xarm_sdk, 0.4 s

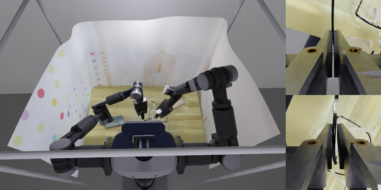R 338 -102 238, -1 33 -94, 90 42 13, 6. L 328 4 252, -20 -7 -98, 35 -94 -1, 1. Camera -167 0 1419, 51 0 -86, -2 -100 -1
right.set_servo_cartesian([337.5, -102.3, 237.9, 171.9, -17.7, 117.4])
right.set_gripper_position(68)
left.set_servo_cartesian([327.8, 3.9, 251.9, -179.7, 12.4, 20.8])
left.set_gripper_position(16)

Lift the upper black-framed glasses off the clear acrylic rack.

right.set_servo_cartesian([338.2, -96.6, 237.5, 171.1, -18.0, 119.3])
right.set_gripper_position(0)
left.set_servo_cartesian([325.4, 8.7, 251.8, -179.3, 12.2, 22.5])
left.set_gripper_position(0)
